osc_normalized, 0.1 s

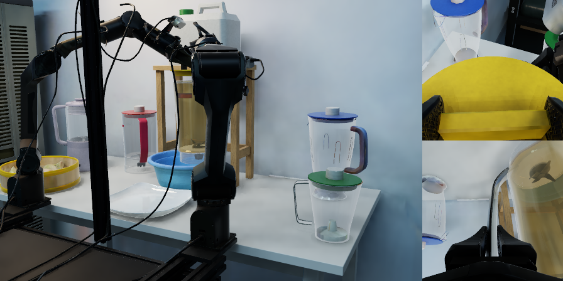R 269 -204 296, 72 7 -69, -4 100 5, 13. L 277 -95 412, 29 -80 -52, -94 -34 0, 66. Camera -817 -725 421, 87 46 -18, 47 -88 -1

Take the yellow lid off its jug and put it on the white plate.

[0.000, 0.000, 0.000, 0.000, 0.000, 0.000, 1.00, -0.048, 0.017, 0.020, -0.004, -0.003, -0.002, 0.47]
